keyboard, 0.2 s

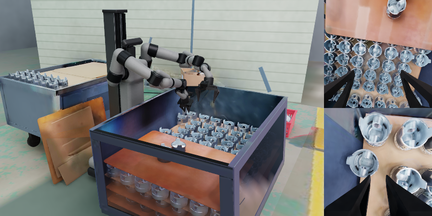R 182 732 1950, 17 92 35, 88 1 -47, 30. L 260 532 1590, -11 95 -30, -92 1 39, 89. Camera 866, 0 34 94, 100 0 0

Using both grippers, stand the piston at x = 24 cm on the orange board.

R> d5 f12 w17 z2 L> s1
